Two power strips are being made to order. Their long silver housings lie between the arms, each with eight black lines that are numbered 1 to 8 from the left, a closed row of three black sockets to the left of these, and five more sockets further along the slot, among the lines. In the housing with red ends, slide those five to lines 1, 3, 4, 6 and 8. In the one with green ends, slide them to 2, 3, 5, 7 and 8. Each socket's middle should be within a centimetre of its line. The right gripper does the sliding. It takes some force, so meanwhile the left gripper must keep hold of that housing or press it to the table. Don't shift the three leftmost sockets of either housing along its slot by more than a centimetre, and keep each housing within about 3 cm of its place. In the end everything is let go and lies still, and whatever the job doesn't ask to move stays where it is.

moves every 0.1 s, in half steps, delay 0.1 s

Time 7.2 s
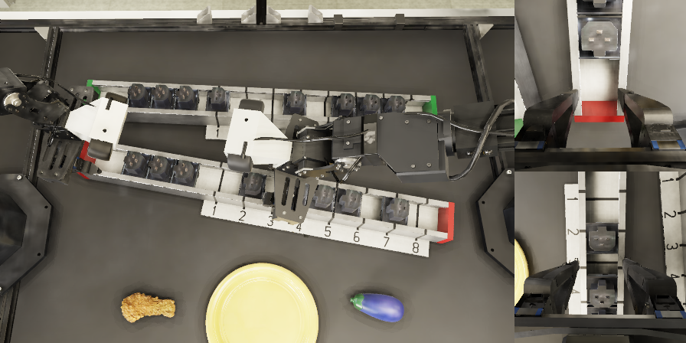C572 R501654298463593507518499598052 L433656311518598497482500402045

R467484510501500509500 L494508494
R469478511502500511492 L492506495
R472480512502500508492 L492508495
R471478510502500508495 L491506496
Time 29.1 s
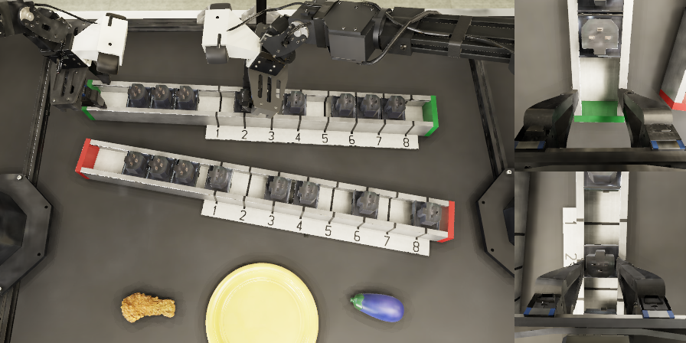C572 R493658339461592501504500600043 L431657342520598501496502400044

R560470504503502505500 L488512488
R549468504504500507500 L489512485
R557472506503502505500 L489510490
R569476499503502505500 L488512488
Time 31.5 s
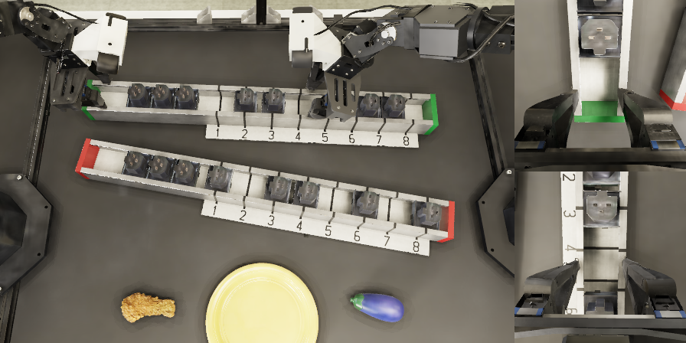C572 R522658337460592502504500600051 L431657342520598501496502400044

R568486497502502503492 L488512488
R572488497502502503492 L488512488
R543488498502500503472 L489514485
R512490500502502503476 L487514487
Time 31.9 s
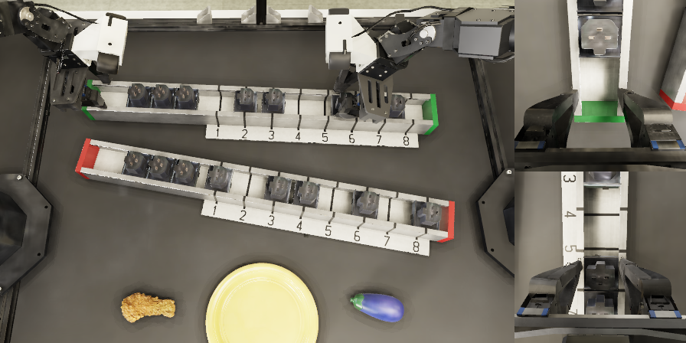C572 R534658337460592502504499600039 L431657342520598501496502400044

R474490495501500502487 L487512487
R453488495502500503490 L490512487
R440488493502500503490 L490514487
R439486494502498503490 L489514485
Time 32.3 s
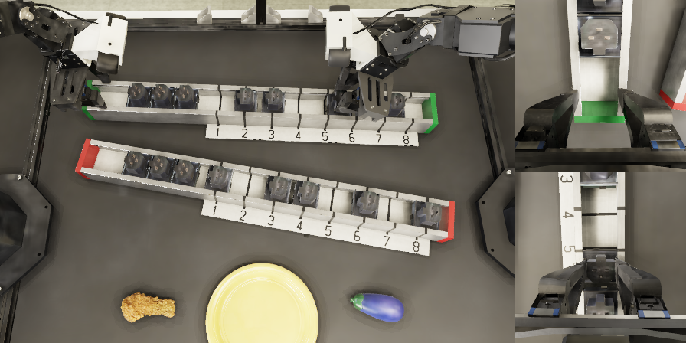C572 R532658338460592503506499600031 L431657342520598501496502400044

R458486495502496503521 L487514487
R478486502502498503521 L489510490
R520490498502498503515 L488512488
R554492496 L488512488
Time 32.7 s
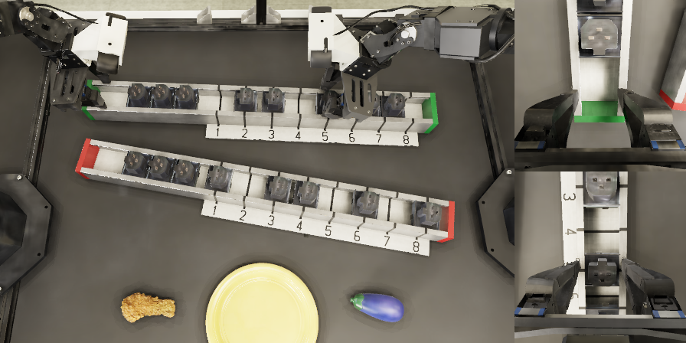C572 R527658337460592502504499600050 L431657342520598501496502400044

R563490498 L489512485
R573490501 L488512488
R578492494 L488512488
R562492496 L488512488
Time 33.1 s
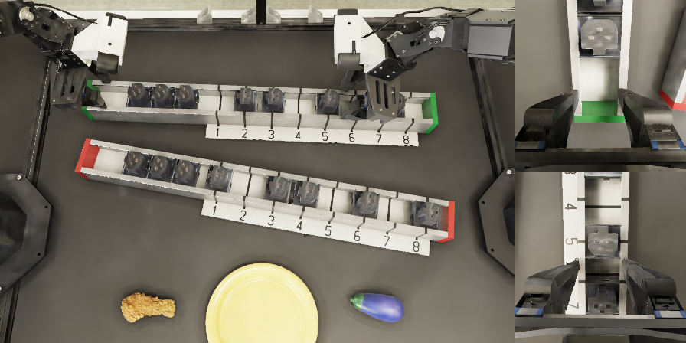C572 R537658336460592502503499600051 L431657342520598501496502400044

R564492495 L490512487
R572494492 L490512487
R560494492 L490512487
R560496495498502501492 L488512488
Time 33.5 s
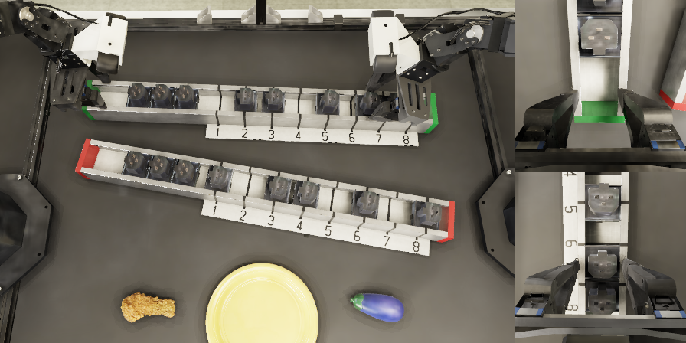C572 R549658336459591503504498600051 L431657342520598501496502400044

R564498490498500501492 L487512487
R552498493498502501472 L489514485
R532496495501504502476 L488512488
R533498492499500503487 L490512487
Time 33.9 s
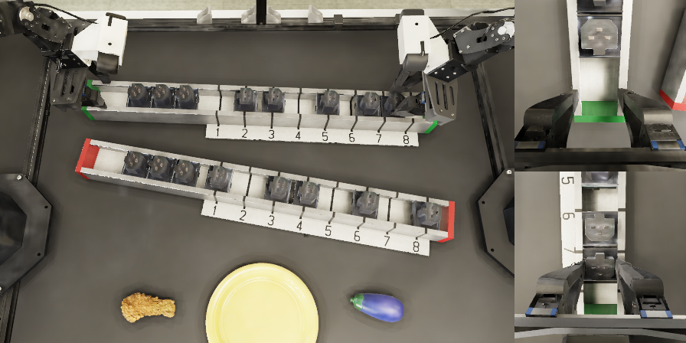C572 R558658336459591503505499600033 L431657342520598501496502400044

R550498494500498500490 L489510490
R562498496500502500490 L488512488
R565502496499504498490 L488512488
R545502497499504498521 L486514488
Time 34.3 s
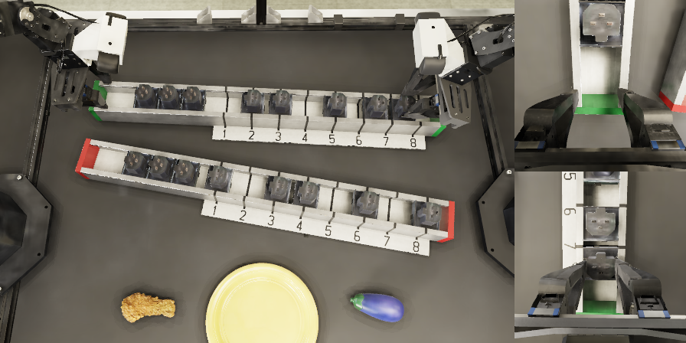C572 R563658335458591502503499600031 L432656342521598501497502400044

R523502496500502500521 L486512488
R477498497500500500514 L487514487496504505500
R444496500 L485512486
R439492503 L485512490
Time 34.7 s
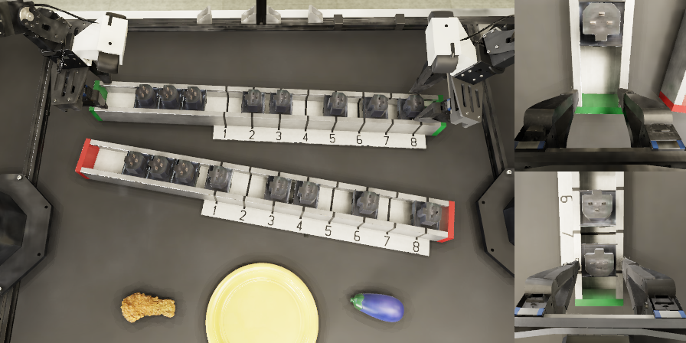C572 R566658335459591503506499600050 L432656342521598501497502400044

R430492504 L487512489
R423492508 L486512488
R440494505 L487512489
R441492502503496501493 L486512488
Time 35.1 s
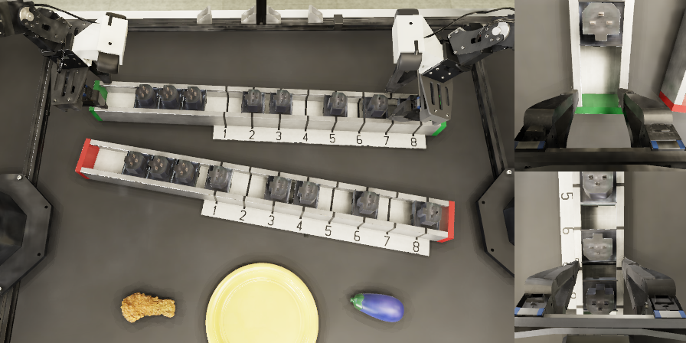C572 R554658336459591502505500600050 L432656342521598501496502400044

R439492506501500502493 L487512489
R461492504501500502473 L487512489
R490494499503498501476 L487512489
R524494502504500502487 L484512489
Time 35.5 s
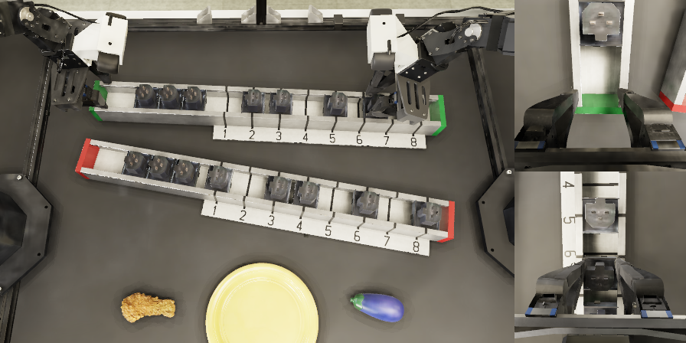C572 R547658336460591502504500600033 L432656342521598501496502400044

R545496501502500503491 L486514488
R555498498501502502491 L487512489
R559498502500504500491 L486512488
R538498498500502500522 L484512489
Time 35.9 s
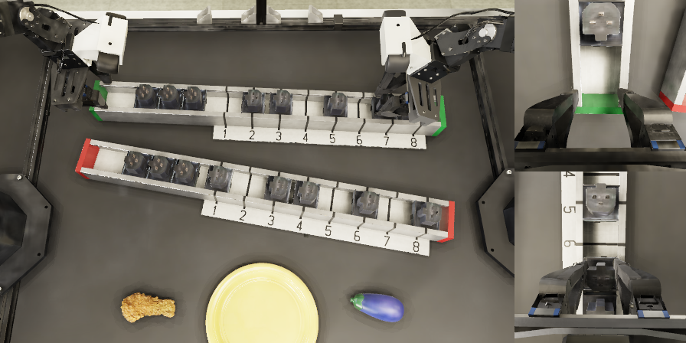C572 R552658336458591503503499600031 L432656342521598501496502400044

R520498495500502500522 L486512488
R511478496500502500526 L488488491496502505519
R505452497502500499513 L491460493496502505519
R506418494500500500507 L495416496497500502511
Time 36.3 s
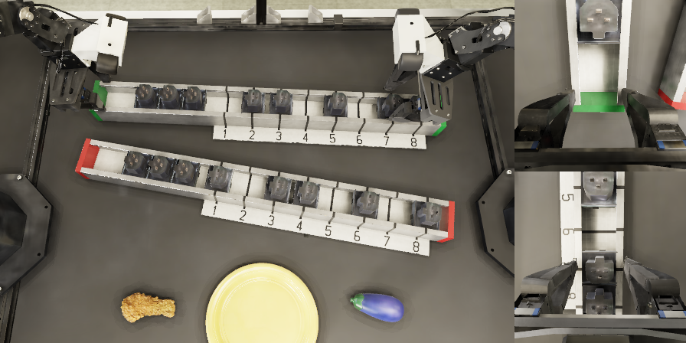C572 R556656335459591503505499600059 L431656341519598499495500400057

R503390501 L506372510
R511386503 L507362508
R522394498 L505366504
R517430502 L503412501
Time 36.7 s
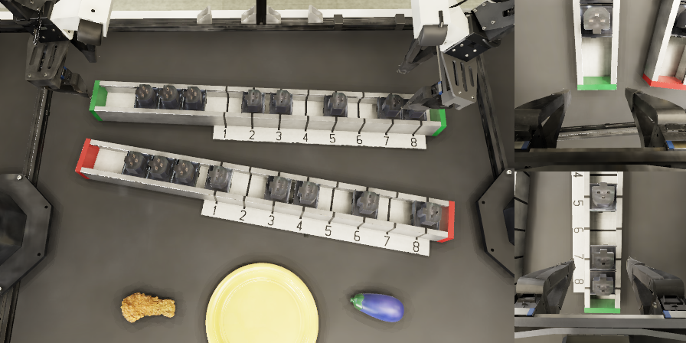C572 R557640334459591502503499600062 L431638341518598497495498400062

R509462504 L501454502
R500486504 L503480501
R500488504 L503484501
R499488505 L503486501
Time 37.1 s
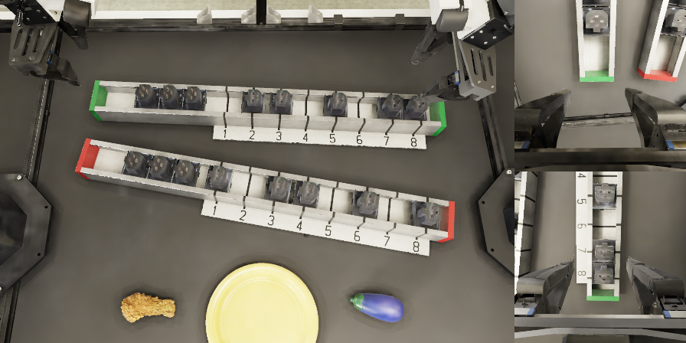C572 R559635334460592502503499600062 L431632341518598497495498400062

R499488505 L503486501
R499488505 L503486501
R498490504 L503488501
R499490505 L503486501
R501494502 L502486499
R499492503 L503486501
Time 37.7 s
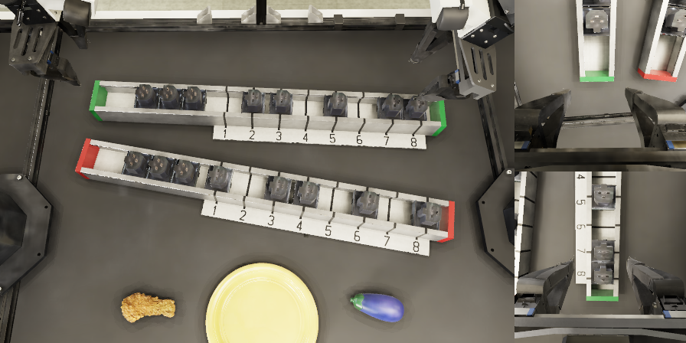C572 R559635334459591502503499600062 L431632341518598497495498400062

R499492503 L503486501
R499494503 L503486501
R501494502 L502486499
R499492503 L503486501
R499494503 L504486500
R499492503 L503486501
R499492503 L501486502
R498492501 L503486501
R499494503 L503486501
R499494503 L504486502
R499494503 L502488499
R499494503 L503486501
R499494503 L503486501
R499494503 L503488501
R520518502501502502489 L508516502503500498482
R533534501501500502489 L513538502503500498482
R535538500500502500494 L511540498502500499489
R532538495 L510540494
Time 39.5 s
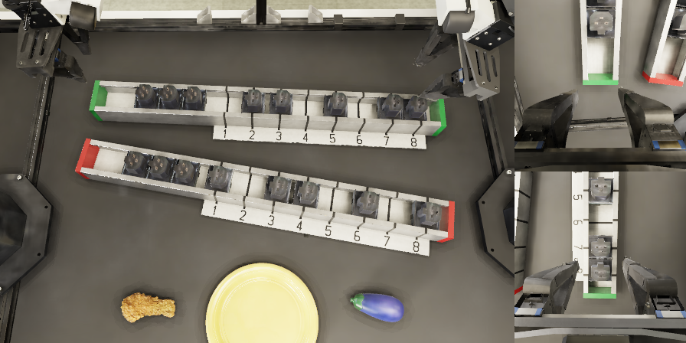C572 R562637336459591503504498600052 L431635342518598499496499400045

R528536493 L509540492
R526534494 L509536492
R525530495 L510530494
R521526492 L508524493
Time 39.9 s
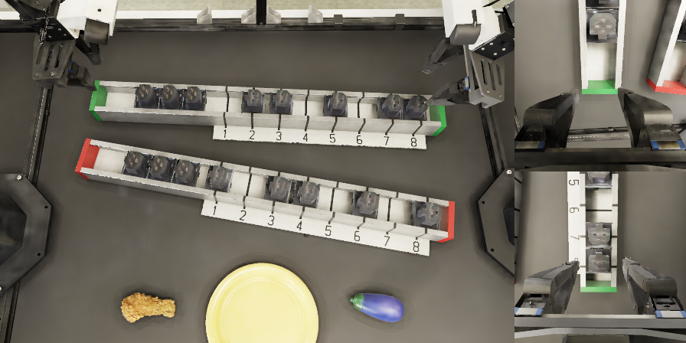C572 R566643336459591504504498600052 L433642342518598499496500400045

R517524493 L506520494
R515520494 L508516493
R512518493 L508516493
R515518494 L505514492
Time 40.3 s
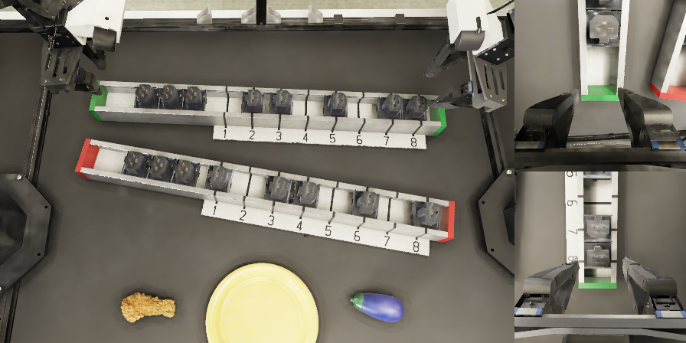C572 R569645336459591504504497600052 L433646342518598499496499400045

R514520492 L505514492
R510516494 L504508491
R505512492 L505504492
R502508492 L504500491
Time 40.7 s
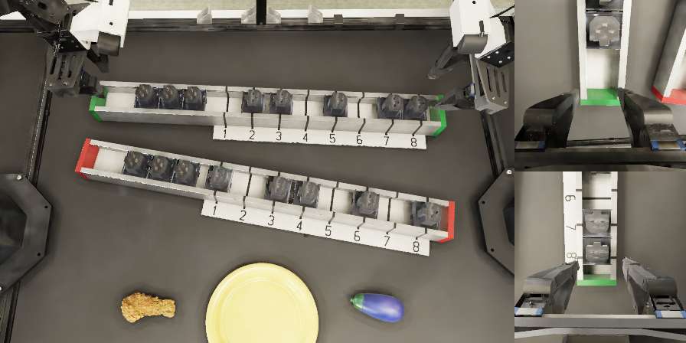C572 R570647336459591505505497600052 L434648342518598499497499400045

R505508492 L505498492
R503506494 L503496494
R504508491 L501498495
R502508492 L503498494
R503510489 L503498494
R504510491 L504498491
R503508494 L503498494
R503508494 L502498492
R504508495 L503496494
R503508494 L504496495
R503506494 L503498494
R502506492 L501498495
R503508494 L503498494
R502508492 L504496495
R502508492 L502496492
R502508492 L502498492
R503508494 L503496494
R502508492 L503496494
R502508492 L503496494
R503508494 L503498494
R505508492 L503496494
R502506492 L503498494
R497516488 L507512489
R492526482 L513530483
R488538479 L513538483
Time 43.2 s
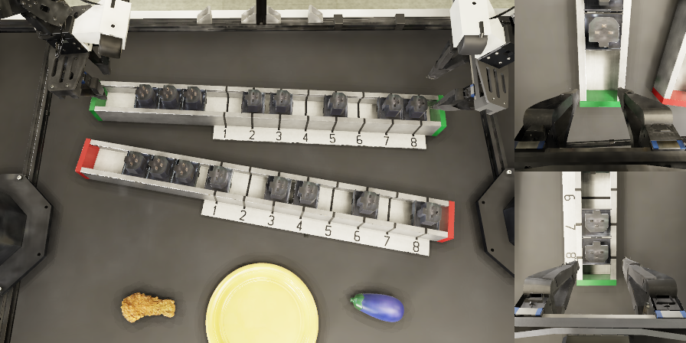C572 R570648336459591505505497600052 L434650342518598499496499400045

R485542479 L510536485
R491534480 L506524490
R492530482 L499518491
R494528485 L495516487
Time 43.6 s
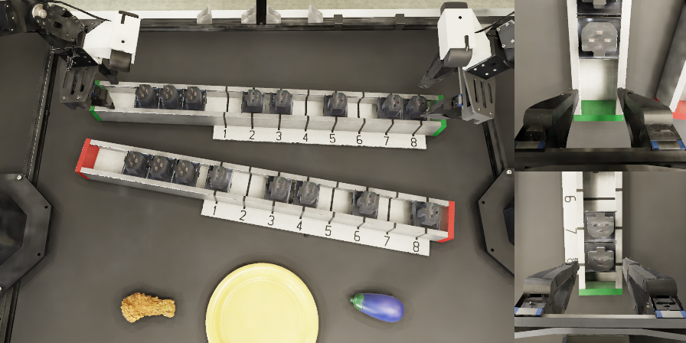C572 R568653335459591505506497600052 L435656341518598499496499400045

R494530485 L493514488
R495526487 L493514488
R496520486 L493512488
R497516488497496499492 L488516488
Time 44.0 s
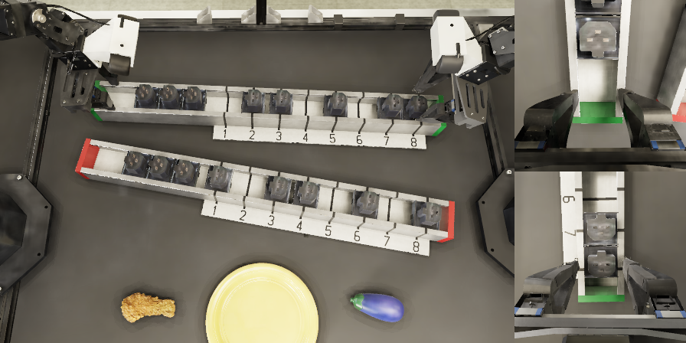C572 R567656335459591505506497600052 L435657341519598500496501400044

R498518485497496499492 L485518486
R498518485497498499495 L482524481
R499514487 L481524483
R499512487 L481522483
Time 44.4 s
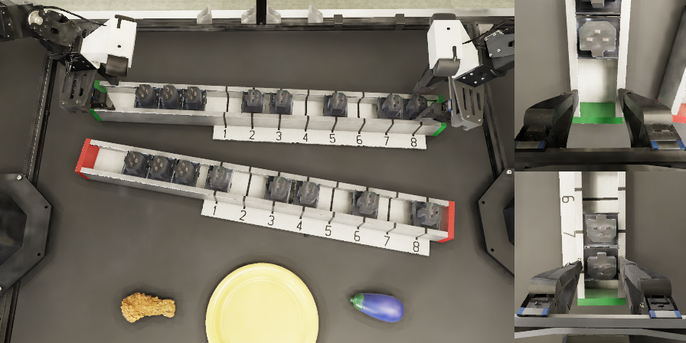C572 R567658334459591505506497600045 L435656341521598501496502400044

R501508486 L484524484496502505500
R500508488 L481522483496502505500
R501506486 L483524482494500506500
R501508486 L483524482494502506500
